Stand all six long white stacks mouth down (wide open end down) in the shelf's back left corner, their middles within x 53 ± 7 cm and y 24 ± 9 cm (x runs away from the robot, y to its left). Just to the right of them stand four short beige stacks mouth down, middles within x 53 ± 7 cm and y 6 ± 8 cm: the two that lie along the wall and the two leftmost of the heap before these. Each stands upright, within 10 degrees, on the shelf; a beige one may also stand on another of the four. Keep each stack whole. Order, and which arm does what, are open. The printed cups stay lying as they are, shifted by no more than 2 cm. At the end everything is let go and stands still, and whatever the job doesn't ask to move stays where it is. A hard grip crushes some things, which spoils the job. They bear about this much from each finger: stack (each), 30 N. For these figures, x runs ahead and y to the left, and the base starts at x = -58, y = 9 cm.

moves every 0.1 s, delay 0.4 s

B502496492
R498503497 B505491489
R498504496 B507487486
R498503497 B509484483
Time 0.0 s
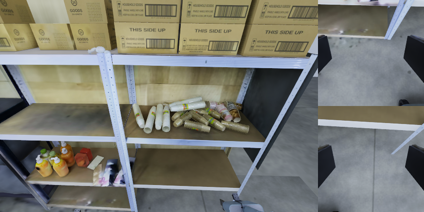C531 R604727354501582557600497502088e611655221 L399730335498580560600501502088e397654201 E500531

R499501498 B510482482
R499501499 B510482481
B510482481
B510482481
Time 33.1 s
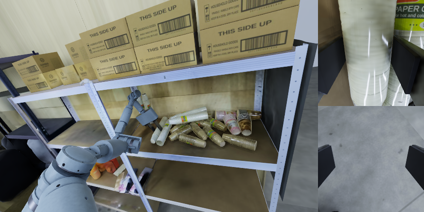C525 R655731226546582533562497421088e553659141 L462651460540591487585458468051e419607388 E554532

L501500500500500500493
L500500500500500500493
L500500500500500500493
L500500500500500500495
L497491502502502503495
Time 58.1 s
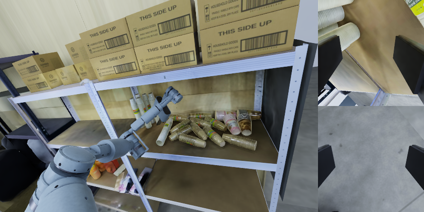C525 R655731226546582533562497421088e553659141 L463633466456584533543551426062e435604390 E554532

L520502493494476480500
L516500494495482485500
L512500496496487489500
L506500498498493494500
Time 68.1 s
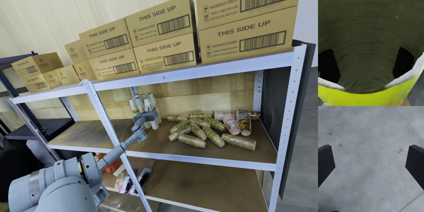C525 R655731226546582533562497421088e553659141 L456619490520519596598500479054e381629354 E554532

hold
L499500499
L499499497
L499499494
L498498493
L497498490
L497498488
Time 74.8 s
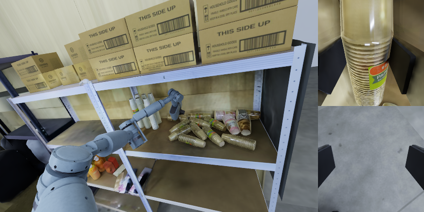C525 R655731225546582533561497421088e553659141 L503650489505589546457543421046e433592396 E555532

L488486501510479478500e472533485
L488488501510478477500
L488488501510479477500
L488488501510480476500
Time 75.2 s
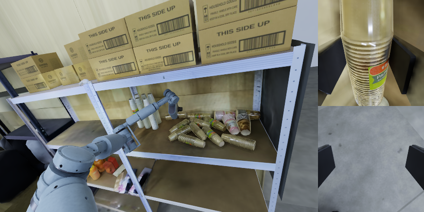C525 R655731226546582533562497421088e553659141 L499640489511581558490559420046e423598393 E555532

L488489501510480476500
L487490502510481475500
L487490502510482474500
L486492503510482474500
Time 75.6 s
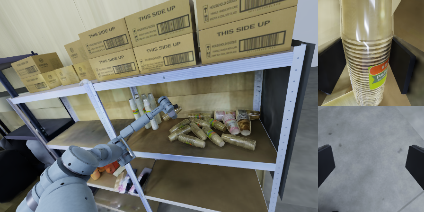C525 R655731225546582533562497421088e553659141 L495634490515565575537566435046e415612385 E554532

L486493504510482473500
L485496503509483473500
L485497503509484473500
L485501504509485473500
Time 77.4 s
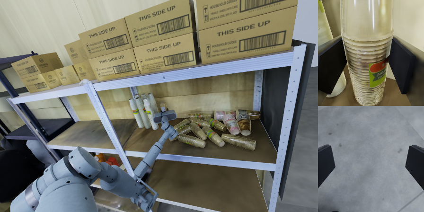C525 R655731225546582533562497421088e553659141 L479629494497519598600500503046e433646351 E554532

L500500500500500500506
hold
hold
hold
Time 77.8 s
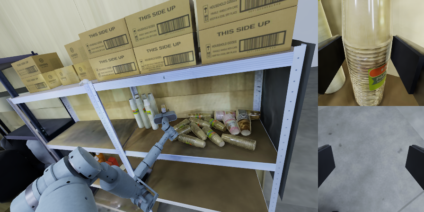C525 R655731225546582533562497421088e553659141 L479631495497520598600499503061e433647351 E554532

hold
hold
hold
hold
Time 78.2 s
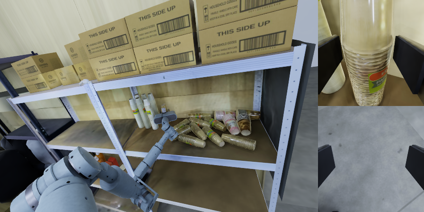C525 R655731225546582533562497421088e553659141 L479631495497520598600499503061e433647350 E554532

L500498485
L500495471
L505499466491507503500
L511504466483514507500
L517503473480520508500
L521505479478523509500
L521503481478524509500
L519502483479525508500
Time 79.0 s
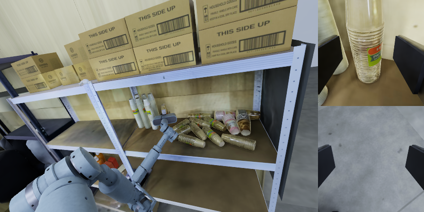C525 R655731225546582533562497421088e553659141 L481632481505534594600505493061e428647350 E554532

L517501484480525507500
L516503484480525507500
L515502484482525506500
L514503484482524505500
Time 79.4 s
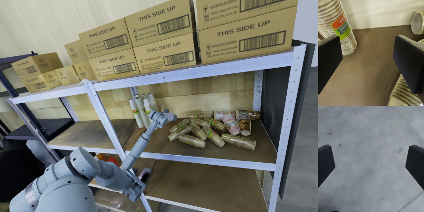C525 R655731225546582533562497421088e553659141 L491636472530565570589507455061e419636364 E554532

L510503488486518504500
L507500492490514502500
L504500496495507501500
hold
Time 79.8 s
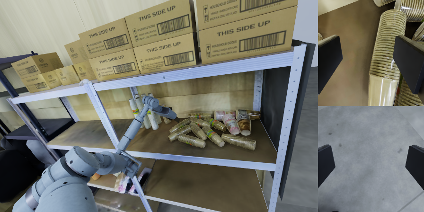C525 R655731226546582533562497421088e553659141 L497639463543584533565496424061e417622378 E554532

hold
hold
hold
L503505502
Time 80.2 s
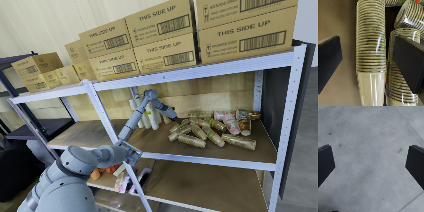C525 R655731225546582533562497421088e553659141 L500639461545587520556490418061e419614384 E554532

L507509504
L510514505
L513518507
L513521506
L512521504
L509517503
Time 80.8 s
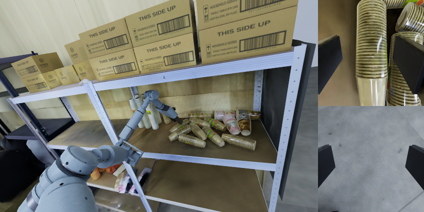C525 R655731225546582533562497421088e553659141 L502642463545587521556490418061e421615384 E554532

L507513502
L503507501500500500495
L501502500500500500495
L500500500500500500494
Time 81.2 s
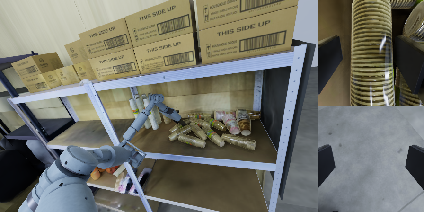C525 R655731225546582533562497421088e553659141 L507650465545587520556490418061e424616383 E554532

L500500500500500500494
L500500500500500500495
hold
hold
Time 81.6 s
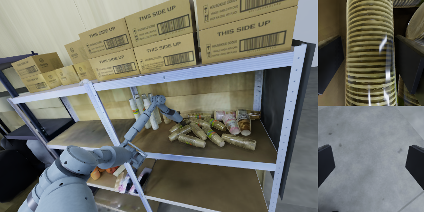C525 R655731225546582533562497421088e553659141 L508652465545587520556490418055e425616383 E554532

hold
hold
L500500500500500500495
L500500500500500500495
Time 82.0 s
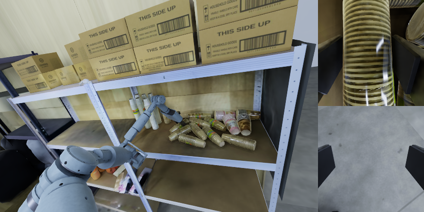C525 R655731225546582533562497421088e553659141 L508652465545587520556490418051e425616383 E554532

L500500500500500500494
L500500500500500500494
L500500500500500500494
L500500500500500500495
L498492501502503503495
L496484502504505506507
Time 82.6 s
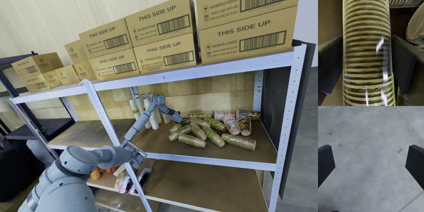C525 R655731225546582533562497421088e553659141 L508652465545587520556490418046e425616383 E554532

L492481506509511512500
L488483508513518517500
L489487509514520520500
L491489509514520522500
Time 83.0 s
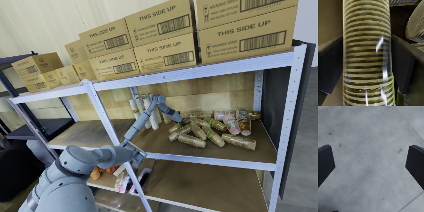C525 R655731225546582533562497421088e553659141 L507650466542588521554494416046e425613385 E554532

L494491509514521522500
L496492509514521522500
L497493509513520523500
L498493510513520523500
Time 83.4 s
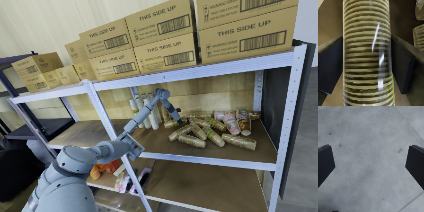C525 R655731226546582533562497421088e553659141 L502644469523593529524524406046e425605390 E554532

L499493510512520523500
L498494510512520524500
L499495510512520524500e510499500
L499495510511520524500e509502499
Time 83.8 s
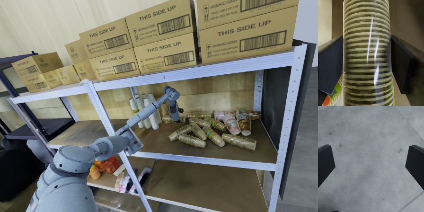C525 R655731225546582533562497421088e553659141 L500642473502590543483543411046e428598394 E554532

L500498510510520524500
L499498512510519525500
L497498514510519526500
L496499515509520526500e497503499
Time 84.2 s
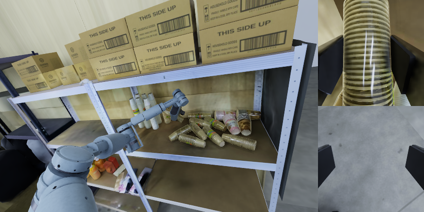C525 R655731226546582533562497421088e553659141 L499639477486579560442542430046e431594395 E555532

L495502516508519524500e494507498
L495506515507517522500
L495507512506513518500
L495507509504510514500
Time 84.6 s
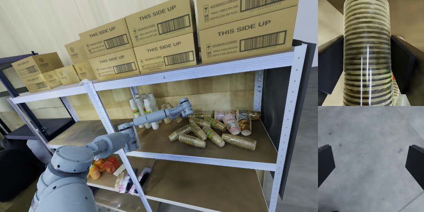C525 R655731225546582533562497421088e553659141 L498638484480563575412522458046e432594396 E555532

L497504505502505507500e497508497
L498501501e500509497
hold
hold
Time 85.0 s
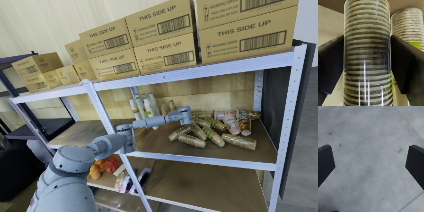C525 R655731226546582533562497421088e553659141 L497640489481551584402499479046e429595395 E555532

hold
hold
L501504499
L502508498
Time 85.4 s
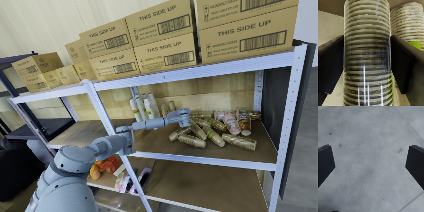C525 R655731226546582533562497421088e553659141 L496641489481550584402497479046e428597395 E555532

L501509498
L500509499
L500505500500500499516e500508497
L500502500500500499516e500506497
L500501500500500500505
hold
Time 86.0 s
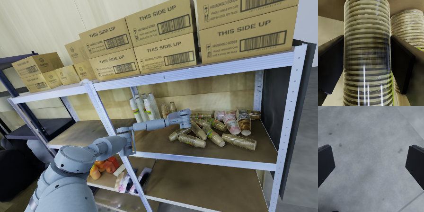C525 R655731226546582533562497421088e553659141 L496644489481550584402497480046e429598394 E555532

hold
hold
hold
hold
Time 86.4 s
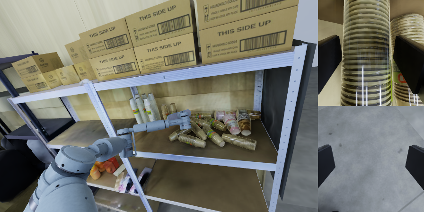C525 R655731226546582533562497421088e553659141 L496644489481550584402498479062e429599394 E555532

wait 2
L502494488
L504487477
L508488473496493493500
L509492473493486486500
L510494476491481482500
L506496479489478481500
L504496480489477480500e530509491
L502496481489477480500e527509491
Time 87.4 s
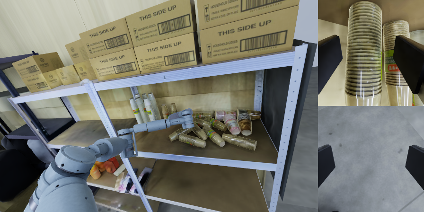C525 R655731226546582533562497421088e553659141 L498640478477556580405505469062e432601393 E555532

L501498482488476480500
L501497483488476480500
L501496483488476481500
L500496483488476481500
